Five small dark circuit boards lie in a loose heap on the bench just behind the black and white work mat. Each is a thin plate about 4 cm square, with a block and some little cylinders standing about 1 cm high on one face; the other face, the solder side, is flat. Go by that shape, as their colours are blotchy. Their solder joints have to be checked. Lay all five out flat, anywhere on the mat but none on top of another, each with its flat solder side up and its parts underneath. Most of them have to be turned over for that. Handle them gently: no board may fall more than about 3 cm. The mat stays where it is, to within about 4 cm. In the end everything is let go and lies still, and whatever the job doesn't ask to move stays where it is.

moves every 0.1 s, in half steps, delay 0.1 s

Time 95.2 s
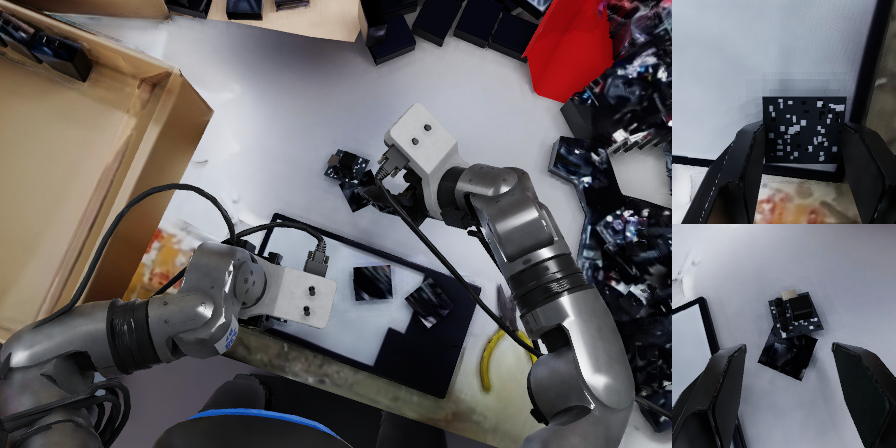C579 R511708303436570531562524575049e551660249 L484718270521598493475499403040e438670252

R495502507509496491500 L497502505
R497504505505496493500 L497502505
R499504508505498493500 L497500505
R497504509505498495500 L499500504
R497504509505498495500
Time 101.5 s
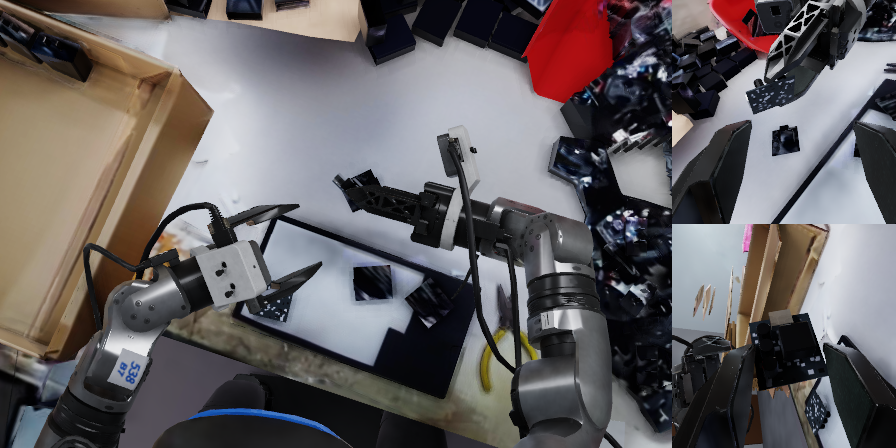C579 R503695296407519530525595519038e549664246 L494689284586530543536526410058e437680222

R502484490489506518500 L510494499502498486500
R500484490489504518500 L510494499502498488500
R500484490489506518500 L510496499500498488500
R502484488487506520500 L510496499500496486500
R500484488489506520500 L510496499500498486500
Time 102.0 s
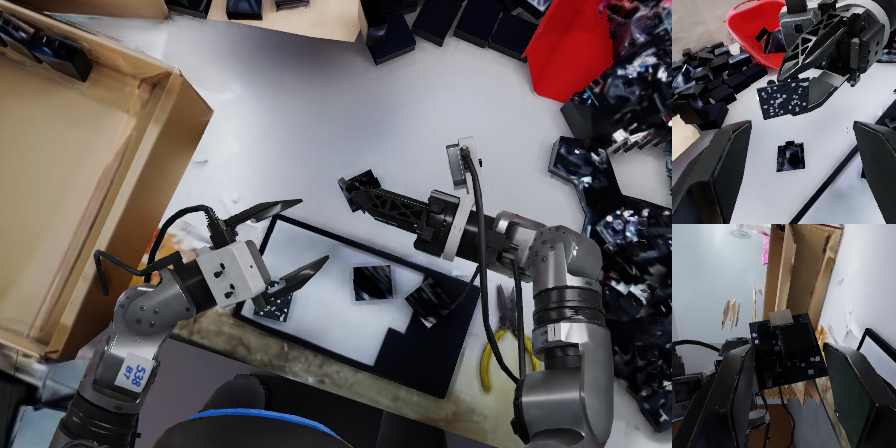C579 R504692293407509534512599508038e549666243 L495687286586519547542525413058e440682221

R499484490492504517500 L510496497500498488500
R499486490492504515500 L510498497500500490500
R499488492492502515500 L510496497501500492500
R499488492492502515500 L512498496501500492500
R501490492490504514500 L512496496501500492500
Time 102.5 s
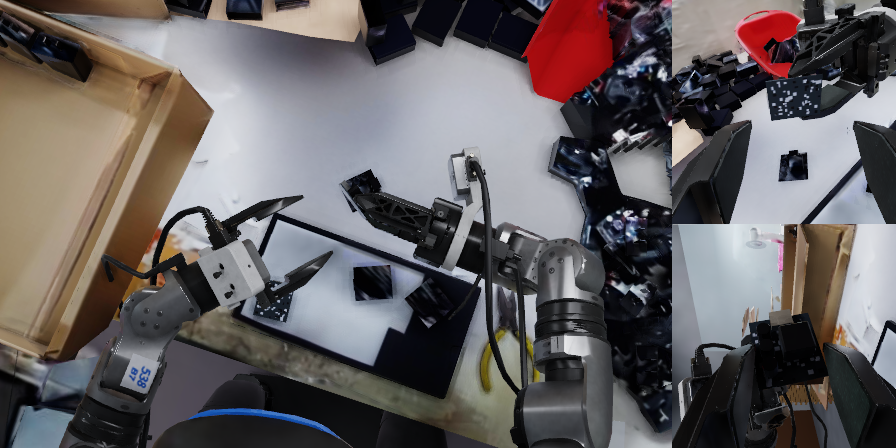C579 R504690292407503537504600502038e550668241 L496687286586514550546524414058e441682220

R501486492490504516500 L511498494499502492500
R500486490492504515500 L513498494499502492500
R499488490494504513500 L513498494499502492500
R499488492494502513500 L516496496501502492500
R499488492494502513500 L516496496501502494500
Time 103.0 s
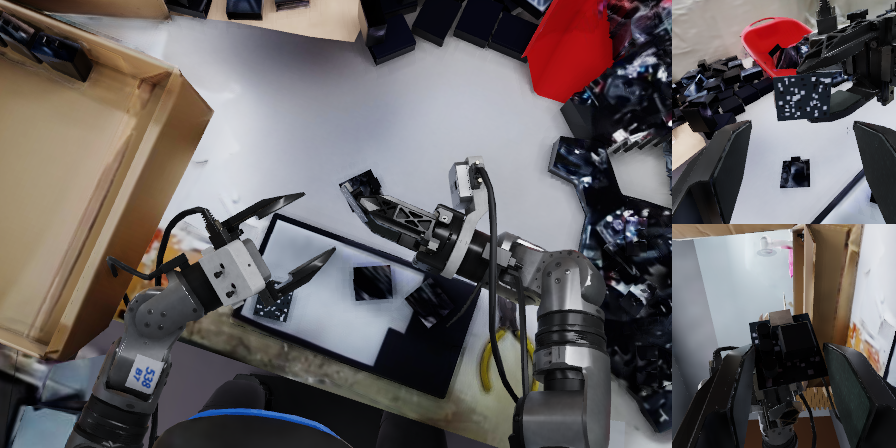C579 R504688291409498540497600496038e549669239 L496687287585510552548523416058e443683220

R501490492492502513500 L518496497501502494500
R501490492492504513500 L518496497499502494500
R501490492494502513500 L516498496499502494500
R499490494497502509500 L513498494
R499492496499500506500 L511498492
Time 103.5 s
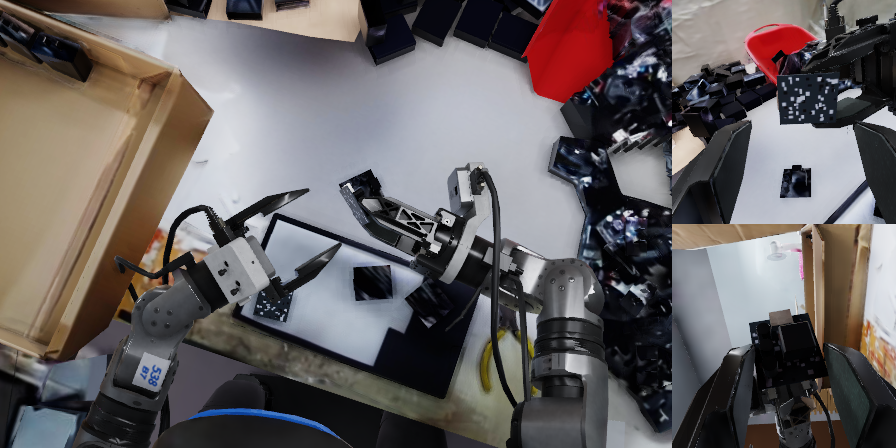C579 R504687291410494543490599492038e549670237 L498686288585506553550522416058e444683220

R499496494 L511498492
R499496494 L511498492
R499498494 L511498492
R499500494 L511498492
R499498494 L511498492
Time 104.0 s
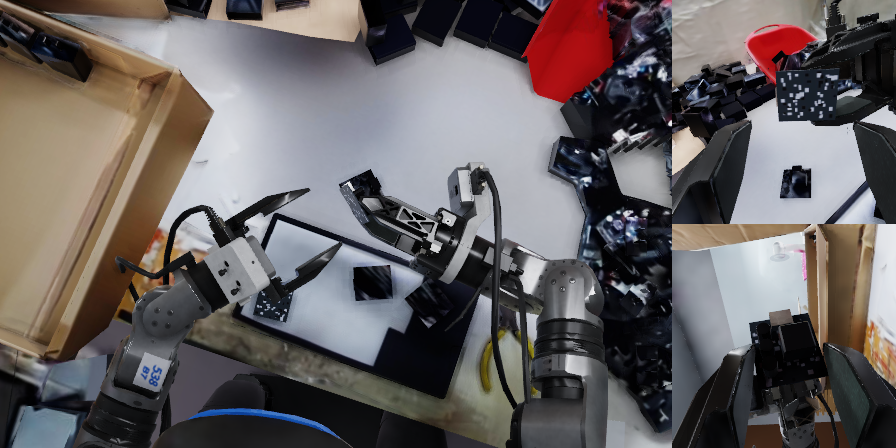C579 R505686291410493543488599492038e549670237 L498686288585506553551522416058e444683220

R499500494 L509498493
R499500494 L505498495
R499500494
R499500494
R499500494
R499500494
R499500494
R499500494
R499500494
R499500494
R499500496
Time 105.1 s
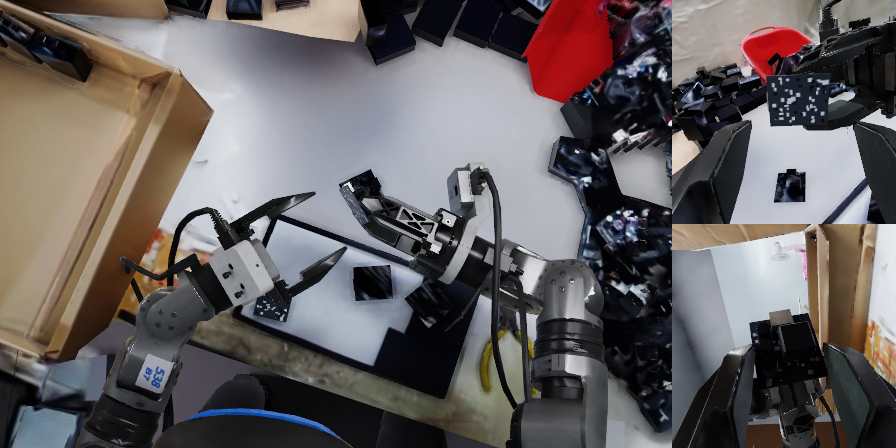C579 R504686290410493543488599492038e549670237 L499686287586506551549521416058e444683220

hold
hold
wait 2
L507500505
L513500508498498500500
L522502515496498501500
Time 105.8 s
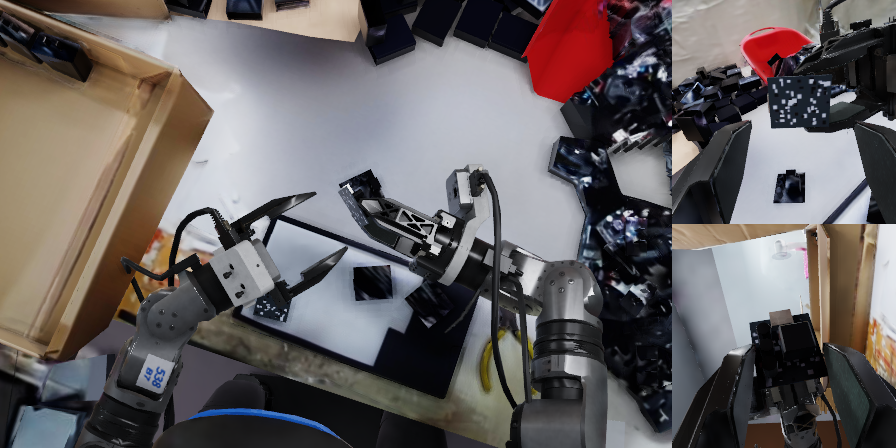C579 R504686290410492542487599492038e549670237 L500685287586505552550521416058e445683220

L525504517494496501500
L520504513
L518506511494498503500
L518506513
L518504511
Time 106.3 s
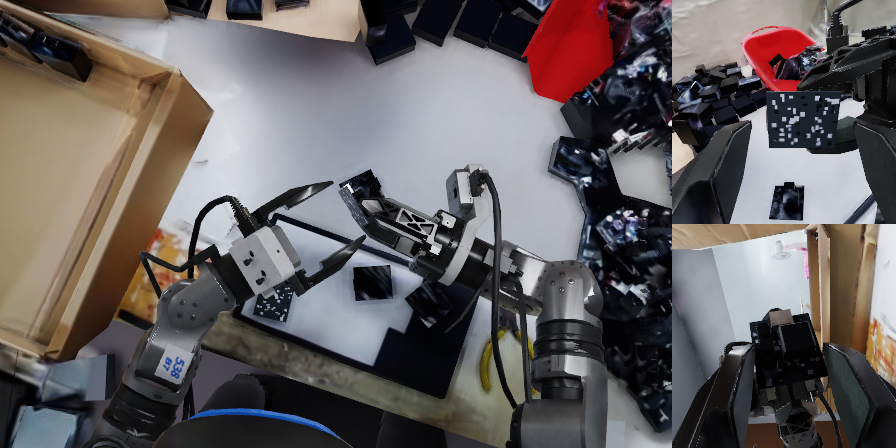C579 R504686290410492543487599492038e549670237 L504685290584506553552518416058e448684223

L514506510
L507506507
L505504503
L502502502500500500494
L502500502500500500494
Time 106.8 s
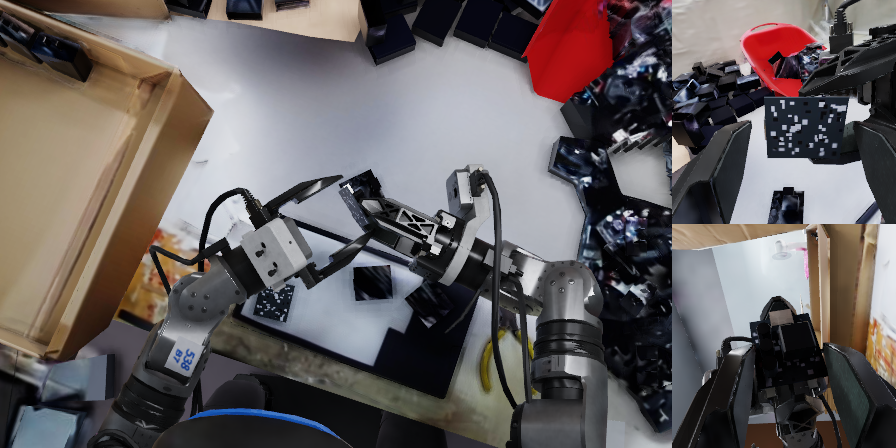C579 R504686290410492543487599492038e549670237 L506686292584507553552517416057e449685225

L502500502500500500487
L502500502500500502487
L502500502500500502487
L502500502500500502487
L502498502500500500488
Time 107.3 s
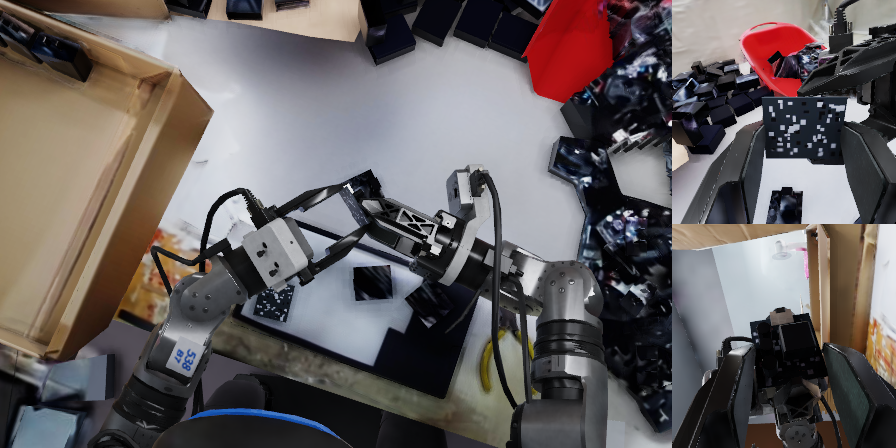C579 R504686290410492543487599492038e549670237 L506686292584508553552517416040e449685225

L502498502502500500494
L502498502502500500494
L502498502502500502494
L500498502502500502504
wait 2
R500500500500500500515
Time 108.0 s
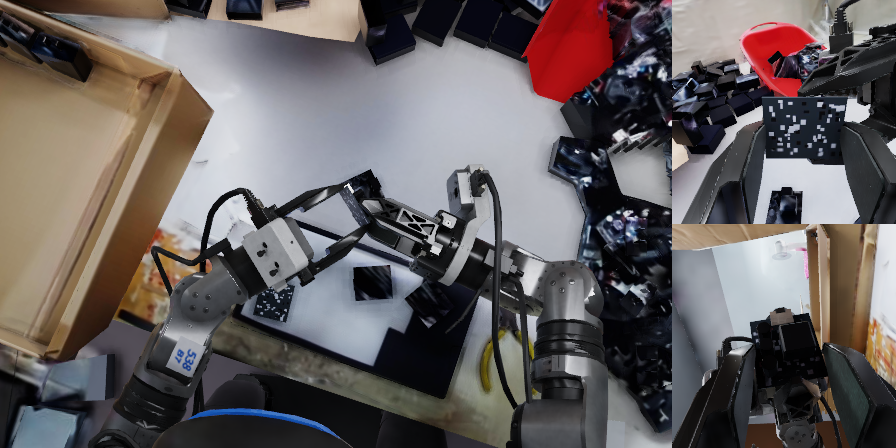C579 R504686290410492543487599492038e549670237 L506686292584508553552516416040e450685225

R500498500500500500515
R500500500500500500510
hold
R502500500
R502502502 L500498498
R507502503 L495498497
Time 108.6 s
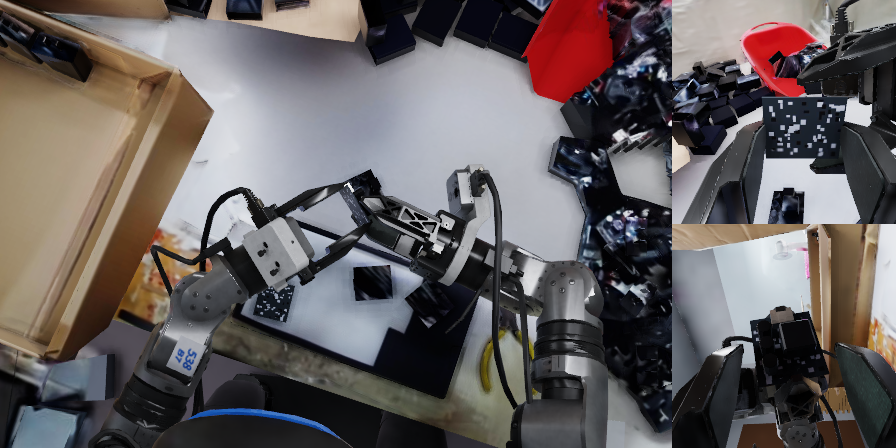C579 R504686290410491543487599492052e549670237 L506686292584508554552517416040e449685225

R509504507 L491498493
R517504508 L486506486497504507500
R525506506 L483510478496508515500
R521506503 L485508484496506513500
R522508497 L490508487496506515500
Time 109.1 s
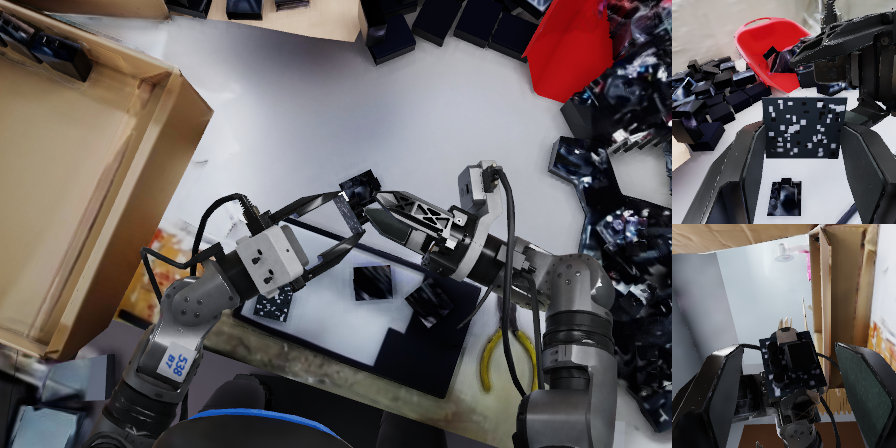C579 R508686291410491543486599492052e550668239 L505686289585512551548520415040e447684224

R525506492 L492510489495508519500
R531506491 L490514489495510523500
R523504492 L495510491497510519500
R523506490 L494516485496512525500
R527504490 L493520481495516533500
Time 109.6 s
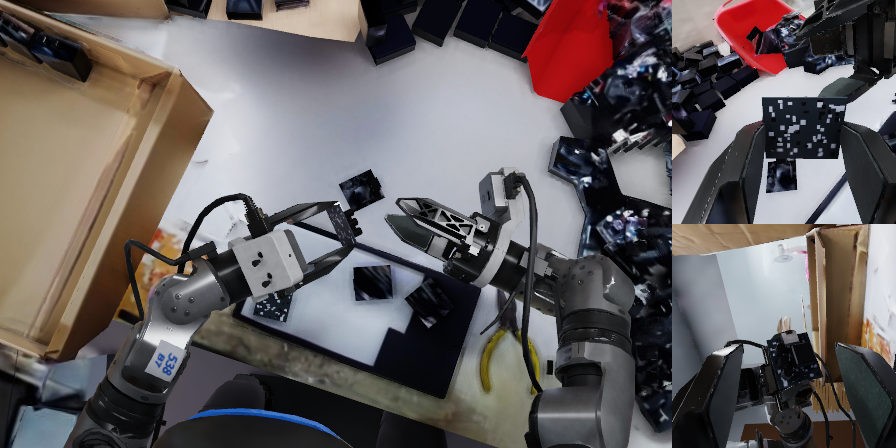C579 R513687290410491543486599492052e553666240 L503688287586525544539524411040e443683226

R519506493 L492524477494518539500
R508504499 L492528475492518540500
R502502502 L493522483494510525500
L491522483494510525500
L491524481494512529500
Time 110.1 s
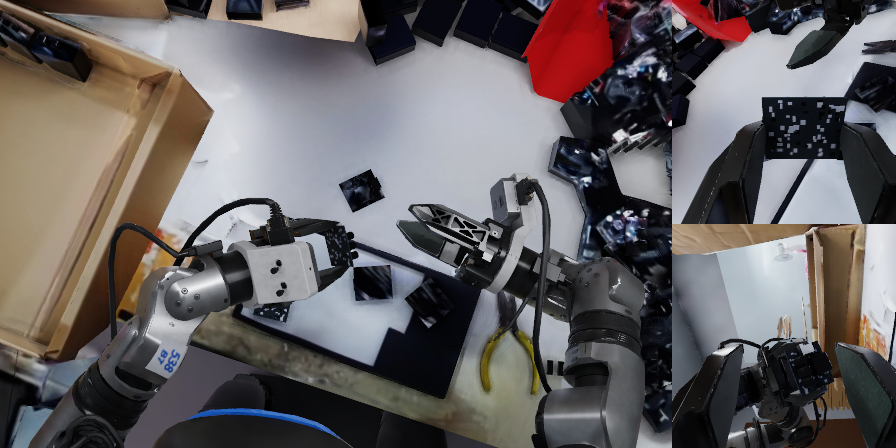C579 R516687288410491543486599491052e554665240 L502692282583546532521529406040e439681231

L492520485496510527500
L491524483496510527500
L491526483494512529500
L492524487496510527500
L492524485496510527500
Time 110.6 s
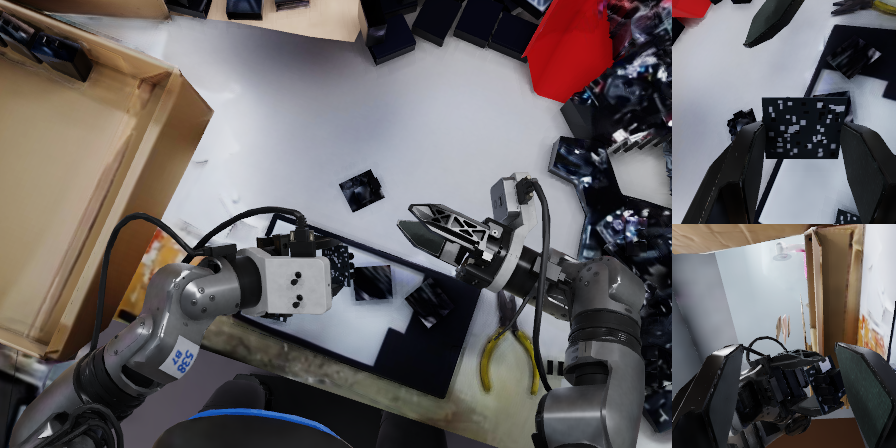C579 R516687288410492542487599491052e554665240 L502696277574563521503529404040e437678238

L489528483497512531500
L490524487496510527500
L490528485496508529500
L489530483495510531500
L488524490498508529500
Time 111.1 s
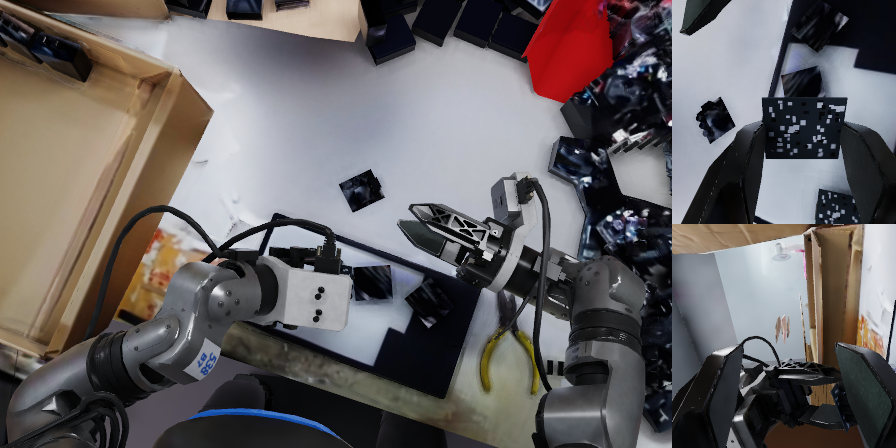C579 R516687288410492543487599491052e554665240 L501701273562577512487525404040e438676244

L488528490496508529500
L486532490497510533500
L489526494496508529500
L491526493496508527500
L491524493496506527500
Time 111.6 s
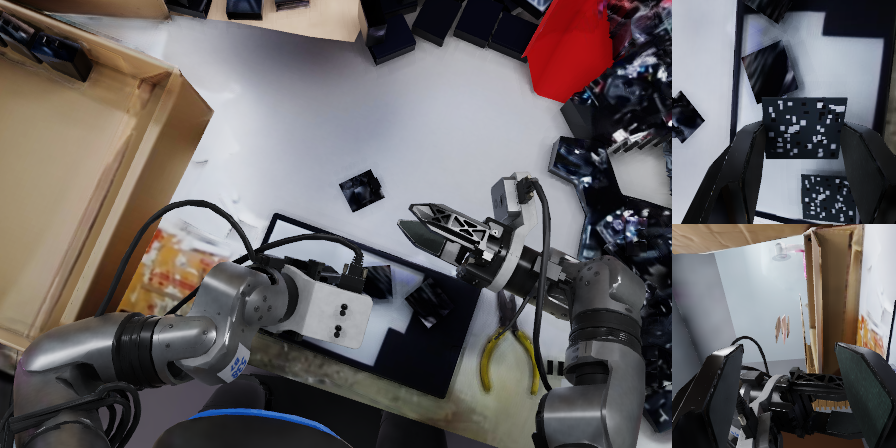C579 R516687288410492543487599491052e554665240 L500706269545589504471519406040e442672252

L491524495498508527500
L491522497498506527500
L492522499498506525500
L494518501499504522500
L492516503499504520500
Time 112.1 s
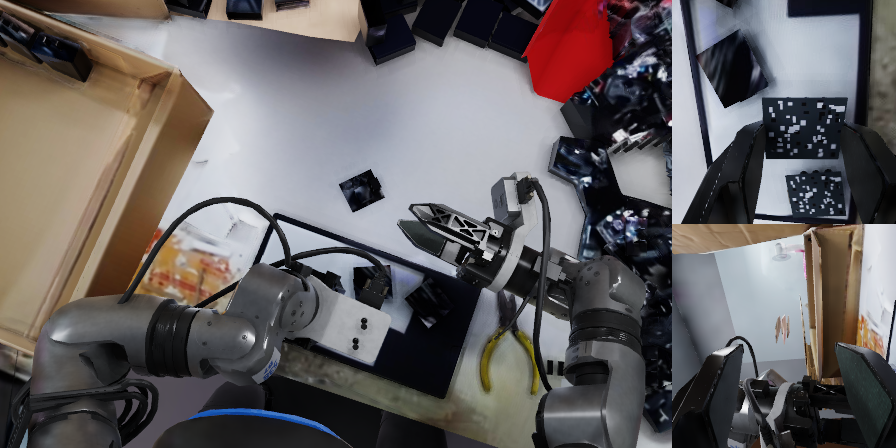C579 R516687288410492543487599491052e554665240 L499711266527596498460510409040e447670258

L495514505501504518500
L495512507501502518500
L497510507500502516500
L497510509500502514500
L497508509502500512500
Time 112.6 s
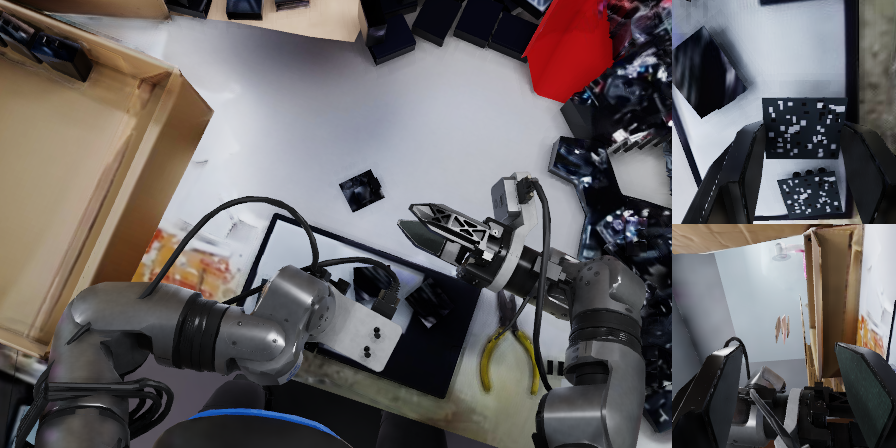C579 R516687288410492543487599491052e554665240 L498714264514599496453503412040e452668261

L499506508501500510500
L499504508501498508500
L500504510501498506500
L501504510
L501506510501498504500
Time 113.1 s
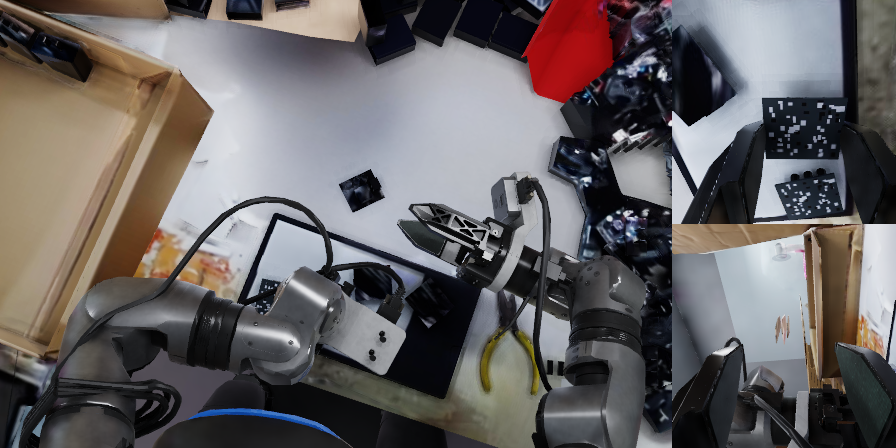C579 R516687288410492543487599491052e554665240 L498716264507600495450499413040e455667261

L501506508e509492509
L501504506501498504500e509490509
L501504506
L501506508
L503506510
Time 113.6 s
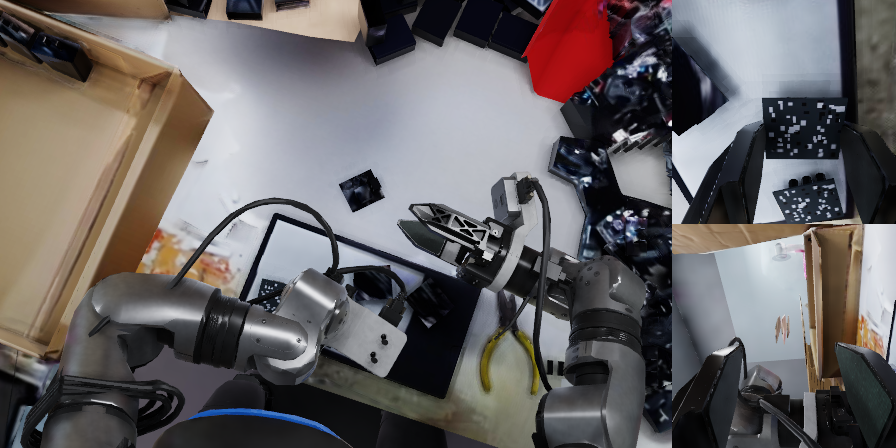C579 R516687288410492543487599491052e554665240 L498717264504600495448497414040e456667262

L503504508
L503500508
L501498508
L501498508
L503498508
L501498508
L501498508
L501498508
L501498508
L501498508
L501498508
L501498506
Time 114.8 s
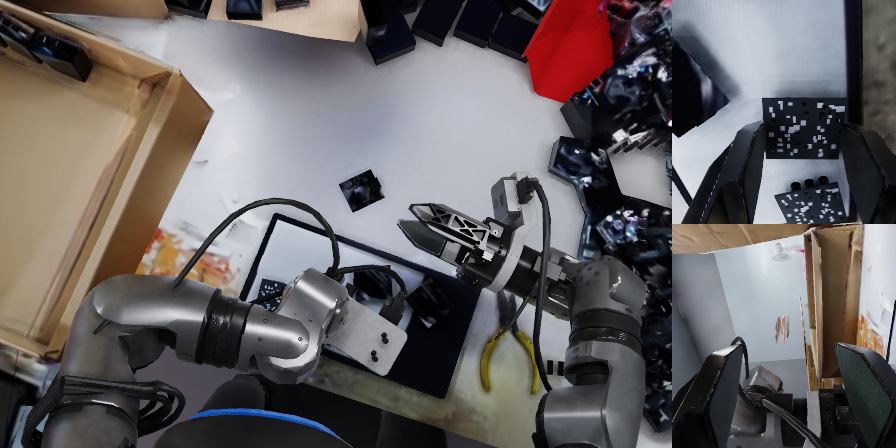C579 R516687288410492543487599491052e554665240 L498718264504600495449498414040e456667262

L503500504
hold
hold
hold
hold
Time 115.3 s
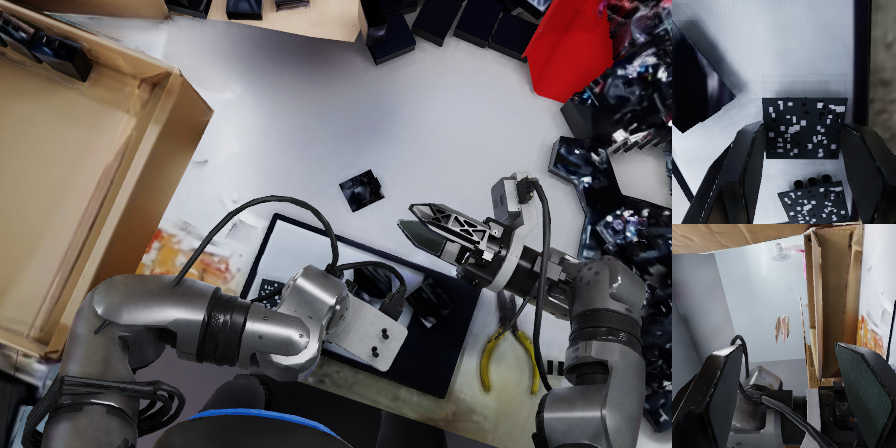C579 R516687288410492543487599491052e554665240 L498718265504600495450498413040e456667262

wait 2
R498504500503498491500
R496508503505496481500 L500502500
R493512505509494468500 L500504500
R491516507512494462500 L500504500
R491518509514492459500 L500504500500500500514
R491518509514492459500 L498504500500500500513
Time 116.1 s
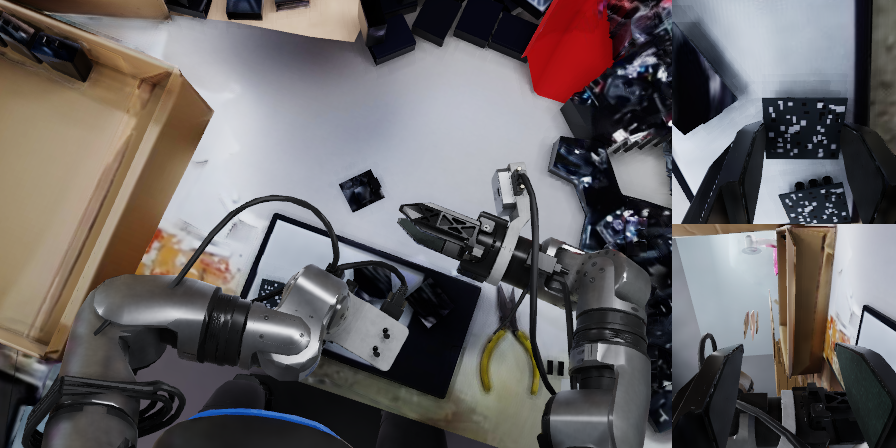C579 R515690289408508538507600496052e555665239 L498718265504600495450498413042e456667262

R493518509514492457500 L498502498500500500508
R491516509516492457500
R493518509516492457500
R493520509514492457500
R495518509512494460500 L496488503500496498500
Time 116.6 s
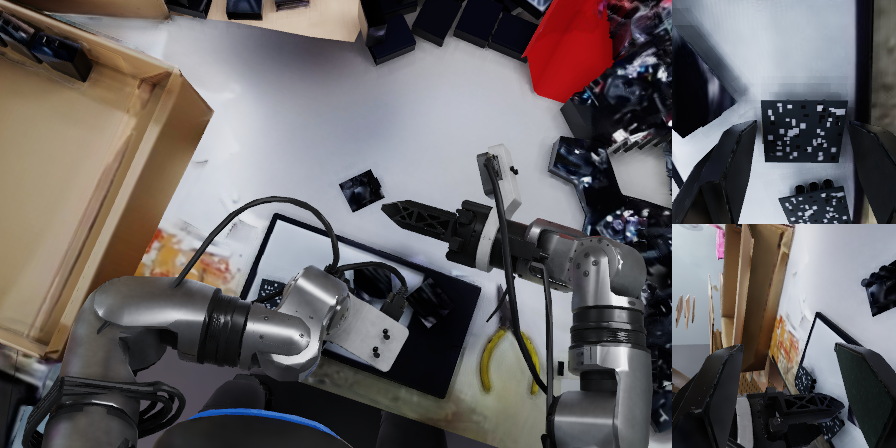C579 R513695291412534534538592508052e556664239 L498719265505600495450498413051e456667262

R495514509513494464500 L495476505501494496500
R493508509512494472500 L497470505501494496500
R493510507512494472500 L496468511502486490500
R491512507510494472500 L492470515502480486500
R491510507510494472500 L489470520503474481500
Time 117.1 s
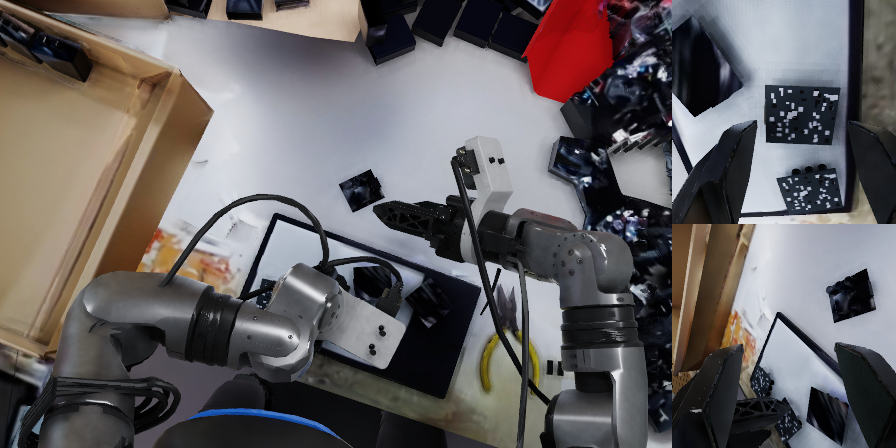C579 R513699292422553533560578517052e555664240 L497714265509599495455500411051e454666262

R493510507510494472500 L489472522503476479500
R493510505510494472500 L489472524505476479500
R491512505510494472500 L488474526505476479500
R492508503507496481500 L493480521506484485500
R495506505507496481500 L491482524504484487500
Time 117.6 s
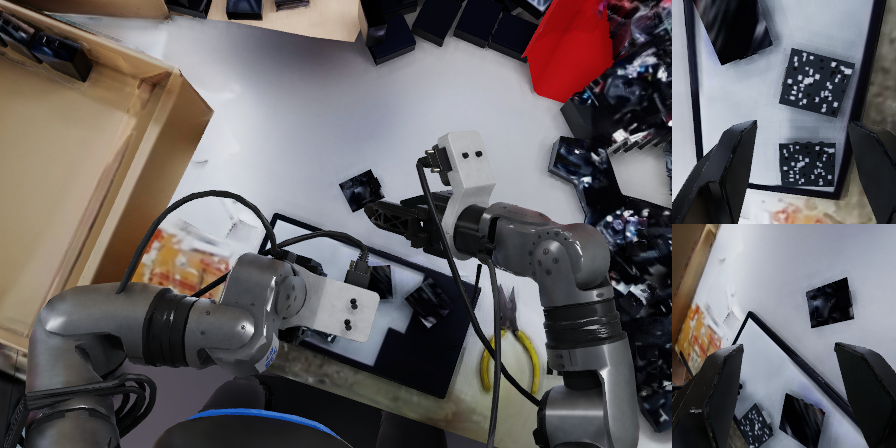C579 R512702293433566534574563524052e554665241 L494710269523597499473505404051e446668259

R495506505509494478500 L489482524504482485500
R493508505509494476500 L485482524504478485500
R493508505507494479500 L489484522504482485500
R495506505507496481500 L491484520504484487500
R495506505508496483500 L489486518502486488500
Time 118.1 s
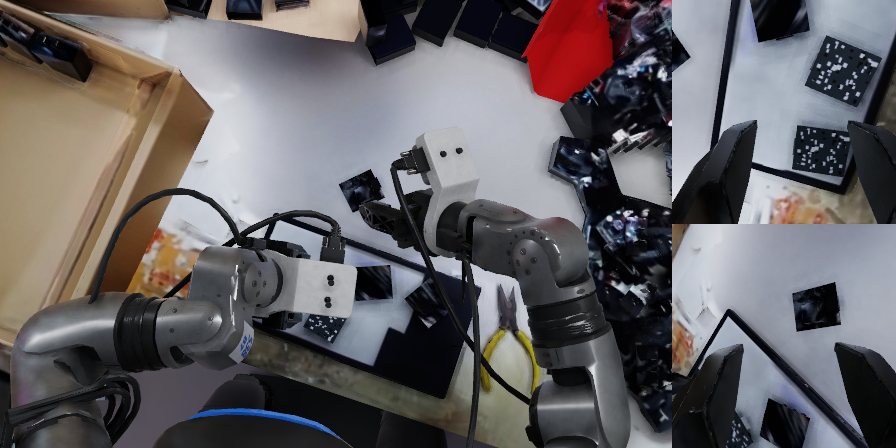C579 R512704294442574535582549530052e552665242 L491707273532595504488509401051e441669256

R492506503506496483500 L491484518502488490500
R494504503506496485500 L490486516502488490500
R494504503506496487500 L492488513502488490500
R496504503506496487500 L492490511501490492500
R495504505506496485500 L492490511501492494500
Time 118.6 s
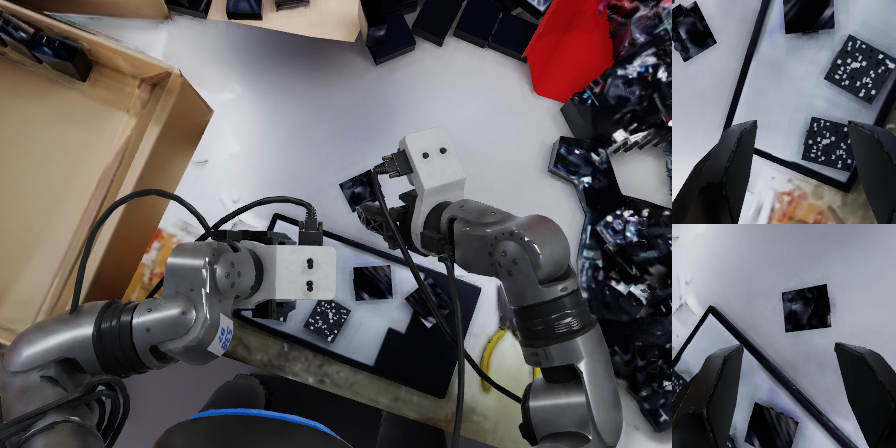C579 R511706295450579537586539534052e551665243 L489704276539592509499510400051e438670252

R493504507506496483500 L492490511501492494500
R493504505506496483500 L493492507501492494500
R494504503506496485500 L495492507501492494500
R496504503506496485500 L495492507501494496500
R495502505506496487500 L495494507501494496500
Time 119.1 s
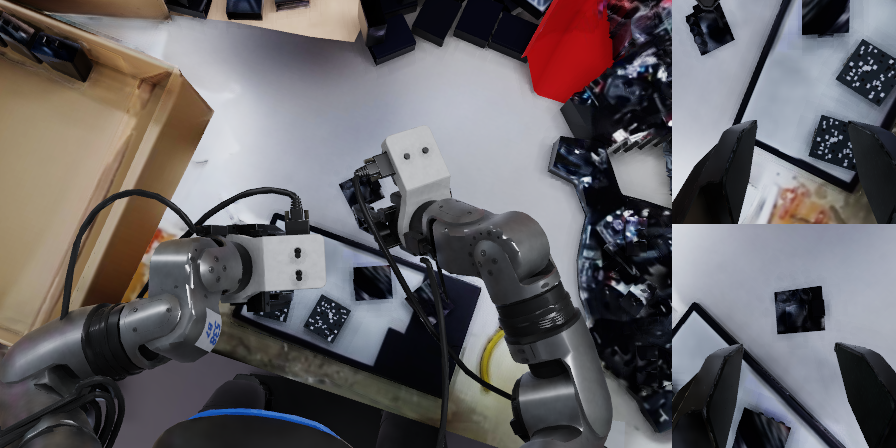C579 R511707296459583538589528537052e549666245 L488703278543590512506510401051e437671251

R495502505506496487500 L496496503e500508490
R495504505508496485500
R495504505508496483500 L497498505
R493504507507496481500 L497498505
R495504507507496481500
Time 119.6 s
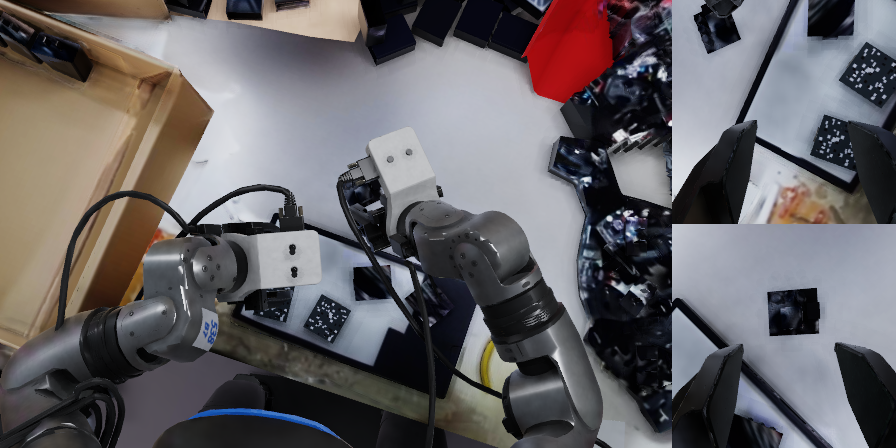C579 R510708296467585540590516540052e547666246 L488702278544589513508510401051e437672249

R497502505506496487500
R498504502504498487500
R495502505506496487500
R495502507508496485500
R497502505504498489500
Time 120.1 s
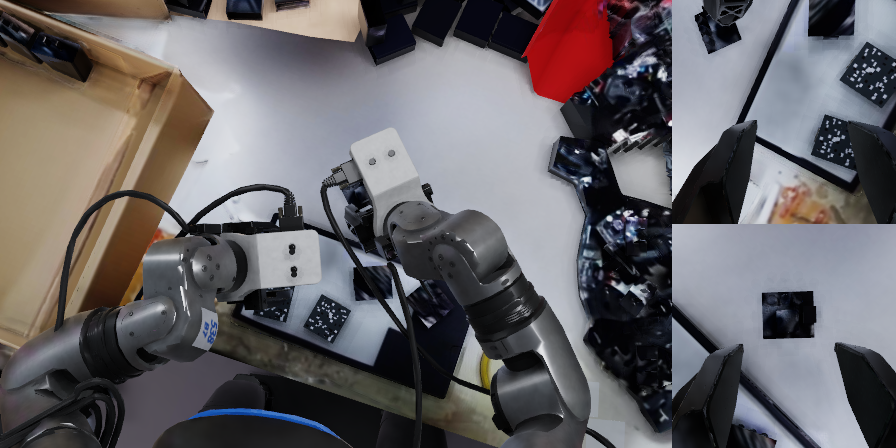C579 R510710297475587542590506543052e545666247 L488702278544589513508510401051e437672249

R496500503503498495500
hold
hold
R499496504
R496496503
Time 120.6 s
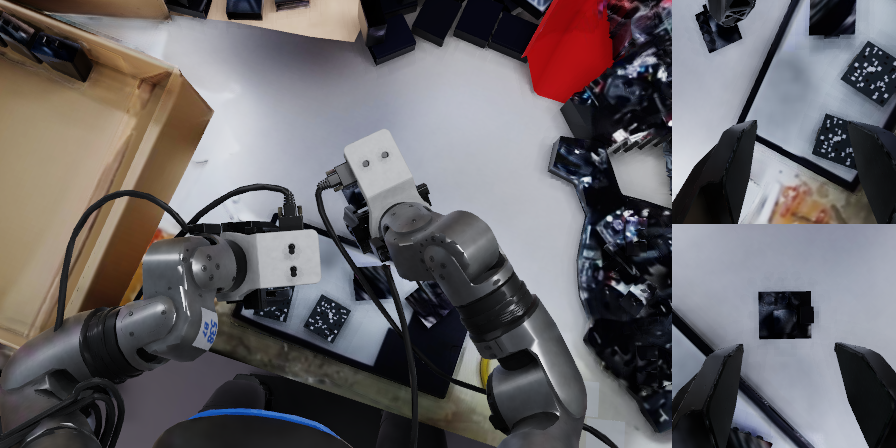C579 R510710297478588543590502544052e544666247 L488702278544589513508511401051e437672249

R496498503
R496498503
R496498503
R496498503
R496498503
R496498501
hold
R498498500
R498498500
R496498501
hold
R497506505
R495512509
R494522513
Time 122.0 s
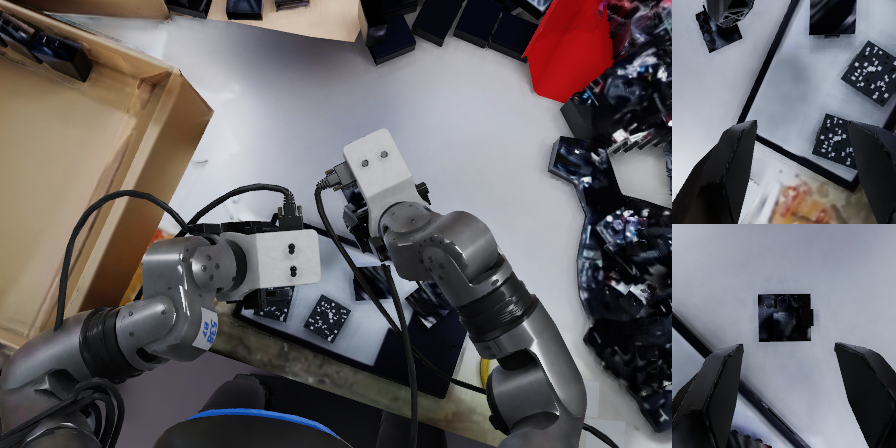C579 R510711298478587543590501544052e544666247 L488702278544589513508511401052e437672249

R492526515
R494522513
R494522513
R492524513
R492520513
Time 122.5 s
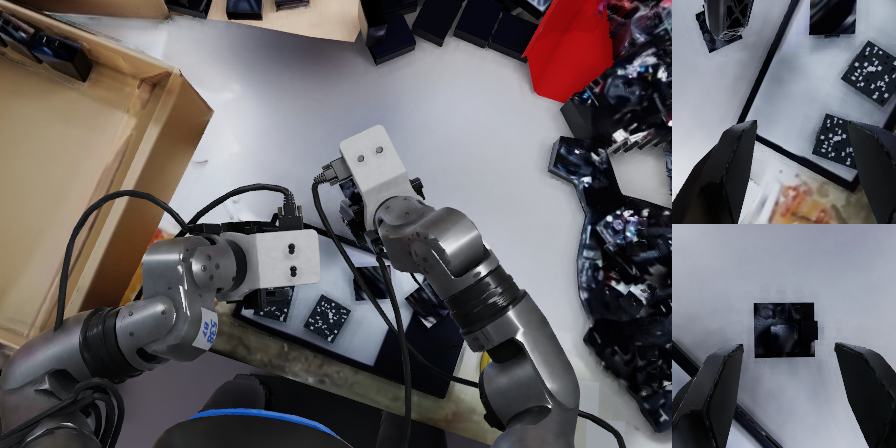C579 R509715300478587543590502544052e542666248 L488702278544589513508511401052e437672249

R496520511
R494518511
R494516511
R495512509
R497508507
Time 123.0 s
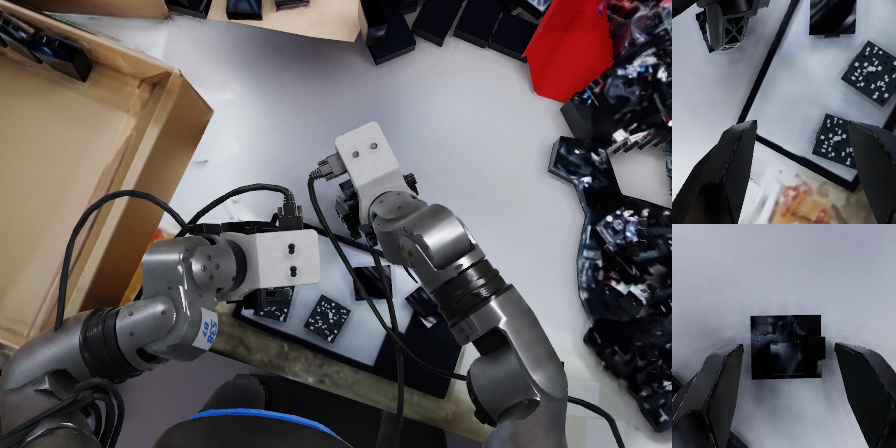C579 R508720302478587543590502543052e539666250 L488702278544589513508511401052e437672249

R497504505
R496500503500500500494
R496498501500500500494
R496498501500500500487
R496498501500500500487
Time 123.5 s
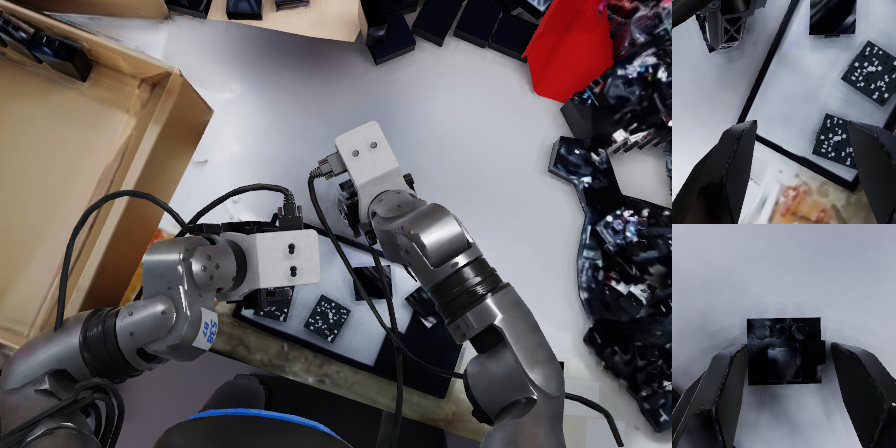C579 R508721303478587543590502543047e539666250 L488702278544589513508511401052e437672249

R494498501502500500487
R494500501500500500489
R496490501500498500494
R496482501500498500494
R496472501501500504494
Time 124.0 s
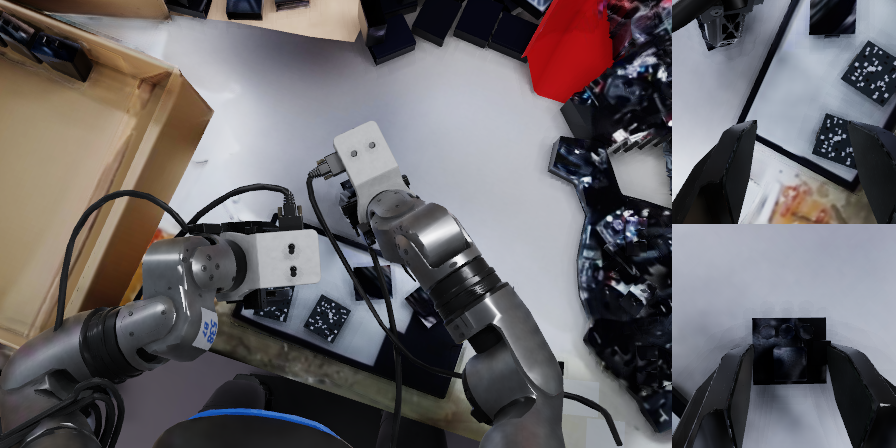C579 R507721303478588543590501543040e538666250 L488702278544589513508511401052e437672249

R496464501501502506504
R496462499499502508500
R495468495493504521500
R495474493491508534500
R493476493488510542500 L502498502499500494500
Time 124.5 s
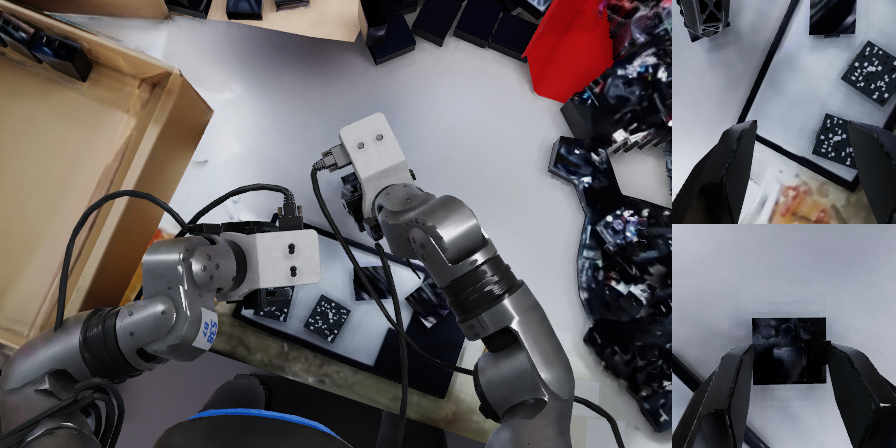C579 R508714303475587543590505542040e541665250 L488702278544589513508511401052e437672249

R489476492489508546500 L504496501498502488500
R489474494489508546500 L507490503497502478500
R493476491489510546500 L509486505496502472500
R493474491489510546500 L511482508495502468500
R492474489489512546500 L512482510497502466500
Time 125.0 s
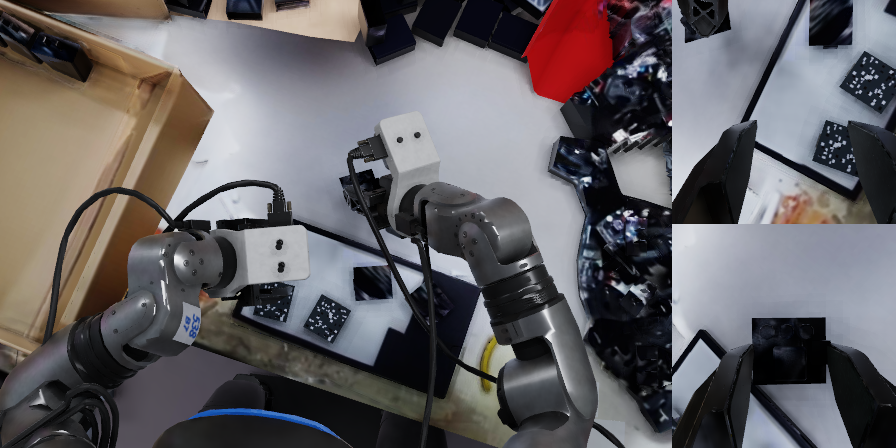C579 R506710300449578537586540533040e546665247 L488701279554584511508508401052e436674245

R492474489489512546500 L510480511497502466500
R494474489489510548500 L509480509495502466500
R495472491489510548500 L509478509495502466500
R497472490489510546500 L509478507495502464500
R496472488489512546500 L509478507495502464500
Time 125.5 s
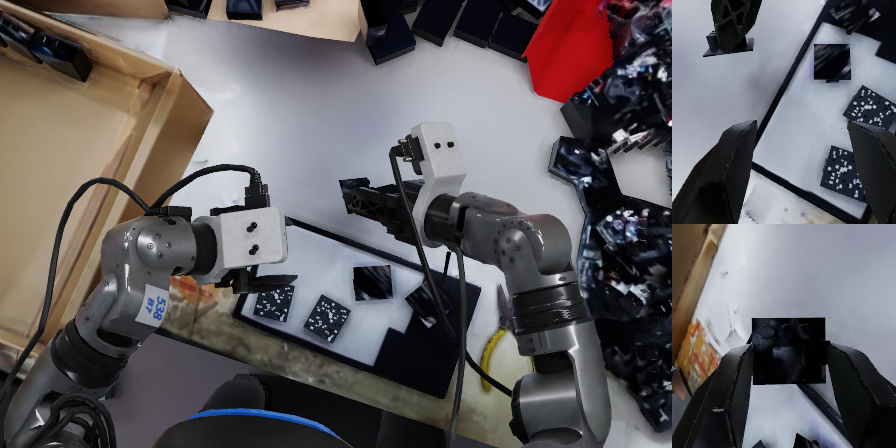C579 R505705297429561536570568522040e549666243 L490698282572569509509503400052e436677240

R498472488489512546500 L509478507495504464500
R496472488489512546500 L509478505495504464500
R498472488489510546500 L507480505495504464500
R498472486487510546500 L507480505495502464500
R498474484487510546500 L509478505495502464500
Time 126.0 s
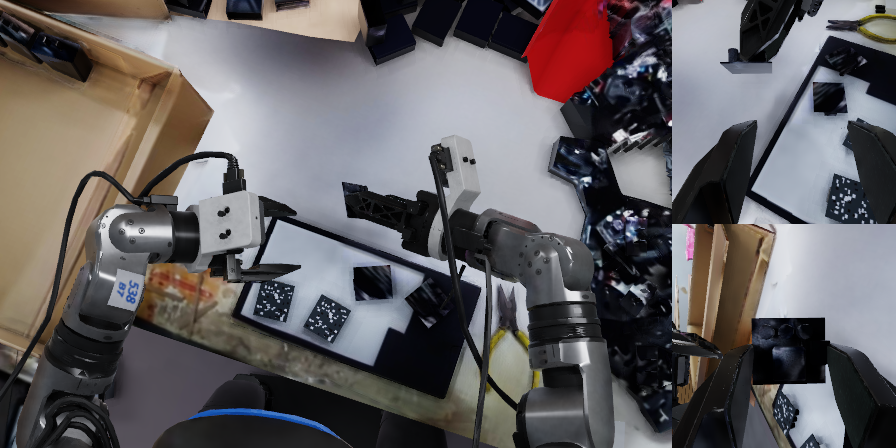C579 R504700295416538538545589511040e550668240 L491694284586550506508498400052e438679238

R498472484487510548500 L509478503494502462500
R496472484487510548500 L509478503494504462500
R498472486489510546500 L509480503495504464500
R498474486488510544500 L509480505495504466500
R499480490491508534500 L509482503496502474500e497498505
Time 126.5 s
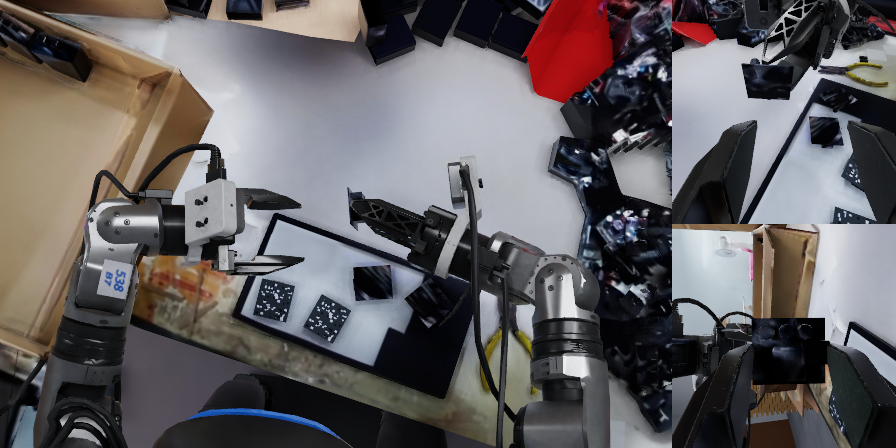C579 R504695292410514542515599500040e550670237 L492691285596529503506492400052e441680238

R499482492493506531500 L509484503496502476500e495496505
R501482492493506531500 L512484498496504476500
R500484490491506532500 L514482500496502474500
R500484488490506530500 L512484498498502474500
R500484490492506527500 L510484500498502476500
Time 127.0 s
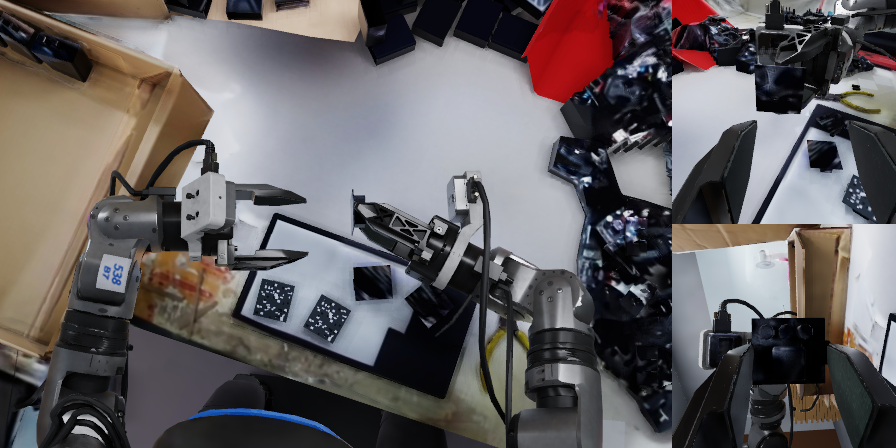C579 R504691290411497546494600494040e548672235 L494690286599514502504489401052e442680239

R501484492494506525500 L507484503499502478500
R499486492493506523500 L506484501499502480500e499496508
R499490494495504519500 L506486499500502484500e493496505
R501490494494504517500 L508488497498502486500
R501490494494504517500 L510488499498502486500
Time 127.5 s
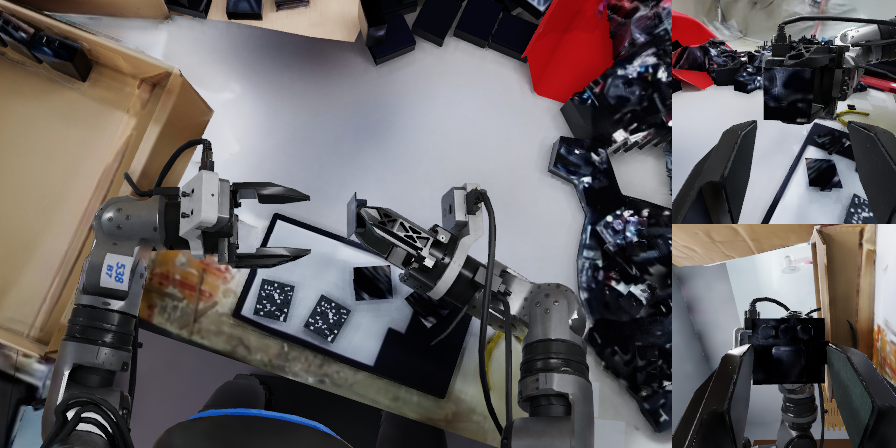C579 R504689289414487550480597491040e547673233 L494688286600503501502488401052e443680240

R499488494495504521500 L508488501498502488500
R499488494495504521500 L510488500498502486500
R501490494495504521500 L510490499498502486500
R501492494494504517500 L510490499500502488500
R501494494494502515500 L508488499500502490500
